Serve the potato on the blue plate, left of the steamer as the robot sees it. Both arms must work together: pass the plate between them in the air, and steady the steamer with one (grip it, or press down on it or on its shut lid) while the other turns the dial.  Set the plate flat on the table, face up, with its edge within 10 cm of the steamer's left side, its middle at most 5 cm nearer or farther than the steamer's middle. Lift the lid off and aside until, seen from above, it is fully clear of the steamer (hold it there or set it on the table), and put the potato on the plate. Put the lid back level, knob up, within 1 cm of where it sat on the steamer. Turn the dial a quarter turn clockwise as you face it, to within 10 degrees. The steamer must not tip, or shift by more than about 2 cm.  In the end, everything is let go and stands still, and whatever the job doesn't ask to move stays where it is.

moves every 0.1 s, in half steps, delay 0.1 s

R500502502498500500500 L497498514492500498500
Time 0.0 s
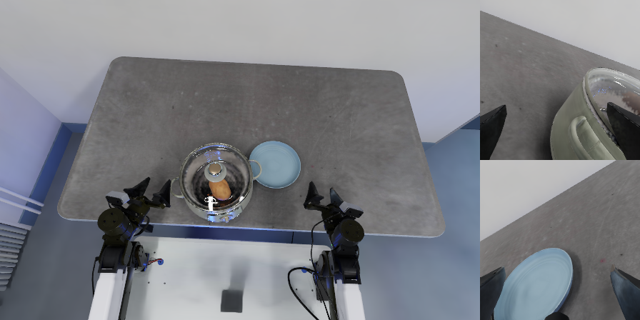C565 R570691315492522597584554495089 L442688320537519591586456474088

R500504504494498502500 L495494526484502499500
R498508508486496505494 L494482544478504497491
R495510512480492507494 L492476554472506497491
R493514514476490509490 L491478560470506497489
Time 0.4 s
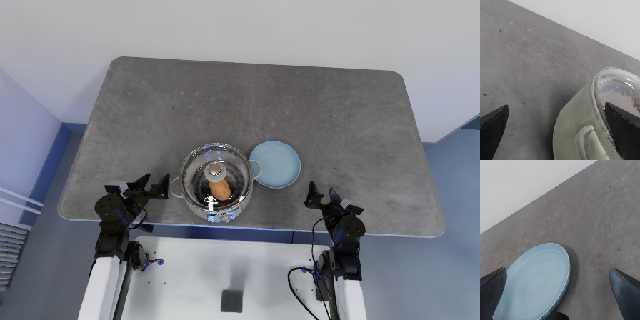C565 R571693316490531595583555491083 L440688327538535586585450482080

R493516516474488509493 L493482558468506497494
R493516516472488509491 L501494556464506498491
R493516518472488509494 L507500556464504498494
R493520516470488509491 L514504553464504498492
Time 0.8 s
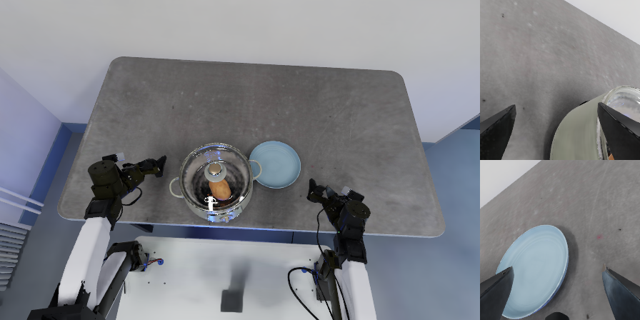C565 R570696320482547587580558485072 L440685339542551574583445491069

R493524514468488509494 L518506553464504498494
R493524512468488509491 L522510551466502498492
R493524512468488509493 L526514549466502498495
R493524512468488511491 L530514547468502497494
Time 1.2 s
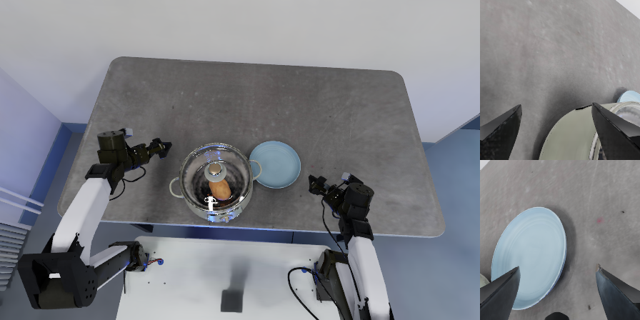C565 R569700323473562574577559478060 L445686350546565560581442501060

R493524512468488511494 L532516545468500497495
R492524510468488509491 L534518543470500499494
R492524510466488510493 L534518543470500499500
R492524508466488510491 L536520542472502499494
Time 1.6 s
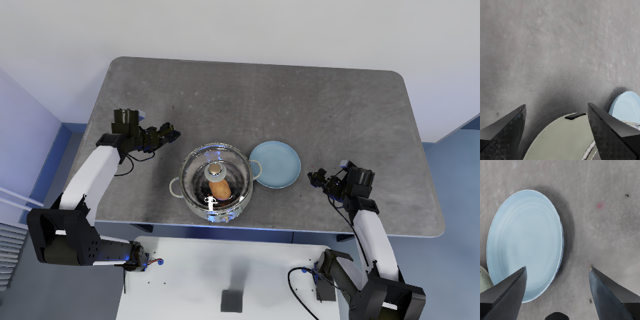C565 R568703327464573558575559471049 L452687359548574547580441510052

R492526508466488512494 L536522540470502499495
R492526506466488512491 L538522538470502499494
R492524506468488511493 L536520536472500499500
R494516498478492507500 L523518519480500501500
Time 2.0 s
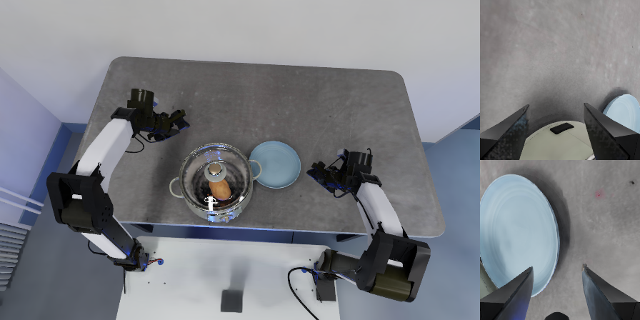C565 R568707330456581539574558464037 L459689368550580533580443519045

R494512496484494505500 L519516515482500501500
R494512496486494505500 L519514519482502499500
R494512498486494505500 L521516519484502499500
R494510496488496505500 L519516513484502499500
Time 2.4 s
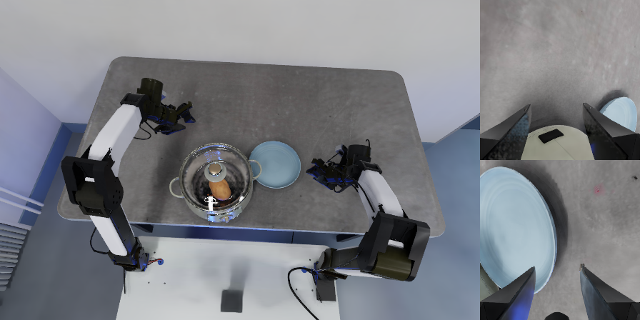C565 R568709331453583532573556462037 L462691372551582526579444523045

R494508496492496504495 L516514509486502501493
R494506494494496504495 L512514507488500501493
R494506494494498502500 L510514506490500500500
R496506494494498502500 L510514508490500500500
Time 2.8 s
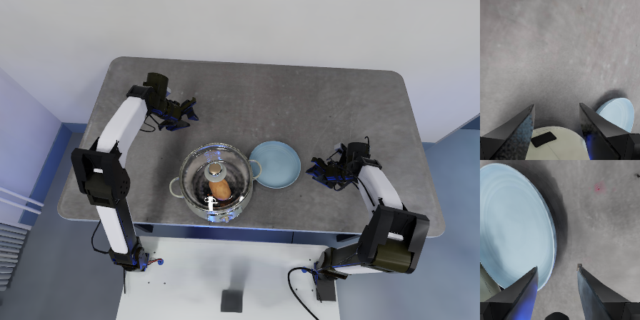C565 R567709331452583529573556462032 L465691375551583521579445526038

R496508494494498502500 L512514507490502500500
R496506496 L510514506490502500500
L506514500492502500500
L502512496
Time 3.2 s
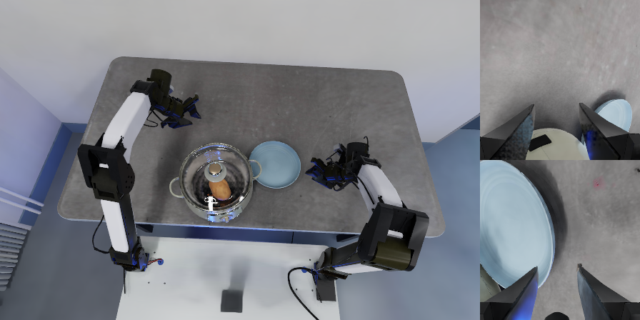C565 R567710330451583527573556461032 L466692377551584518579446527038

L502512498
L502510498
L502512498
L500508498
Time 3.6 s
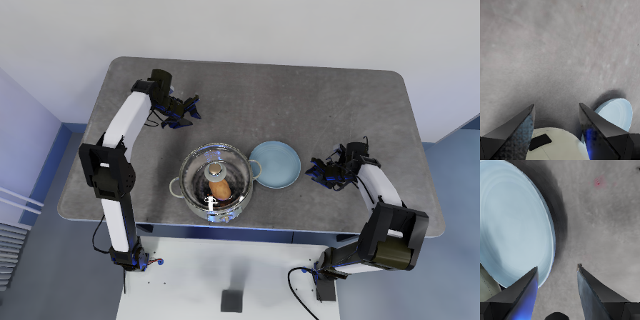C565 R567710330451583527573556461032 L467692376551584517579446528038

L500506500
hold
hold
hold
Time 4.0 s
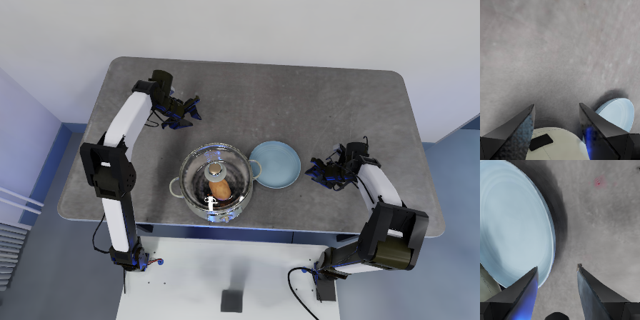C565 R567710330451583527573556461032 L467693376551584516580446528038

hold
R490514506
R481528513
R475538519500502500494
R477540523500502500494
R481538521502504498495
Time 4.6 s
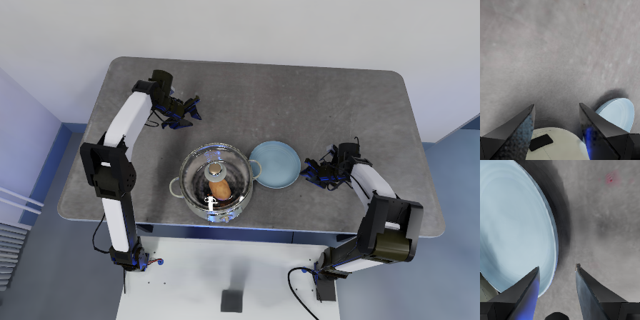C565 R562716333449582525573557461027 L467693376551584516580446528038

R485534517
R493522514
R497516512
R502508508500502498475
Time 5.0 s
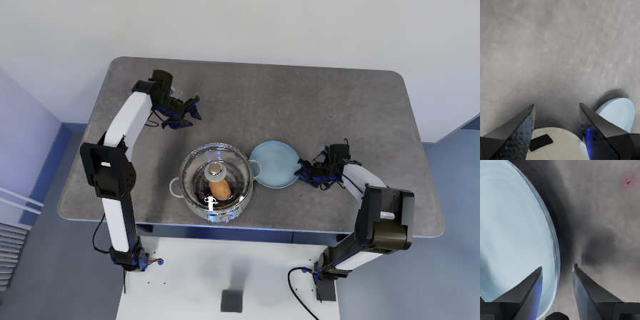C565 R559721335450582526573557461025 L467693376551584516580446528038

R504506504500502498475
R504502502500502498489
hold
hold
